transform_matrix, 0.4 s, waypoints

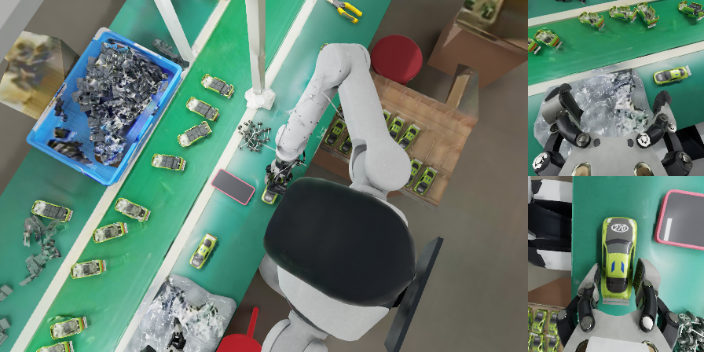R 229 -147 28, -5 57 -82, 99 10 1, 57. L 329 467 209, 77 -24 -59, -27 -96 3, 120. Camera 196 13 1253, 7 -14 -99, -89 -46 0
right matrix: -0.091 0.995 -0.053 0.229 0.815 0.104 0.570 -0.147 0.573 0.009 -0.820 0.028; gripper: 0.057
left matrix: 0.577 -0.269 0.771 0.329 -0.134 -0.962 -0.236 0.467 0.806 0.032 -0.592 0.209; gripper: 0.120

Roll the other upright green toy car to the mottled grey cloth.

right matrix: 0.003 1.000 0.008 0.231 0.822 -0.007 0.570 -0.038 0.570 0.005 -0.822 0.026; gripper: 0.049
left matrix: 0.577 -0.269 0.771 0.330 -0.134 -0.962 -0.236 0.468 0.805 0.033 -0.592 0.210
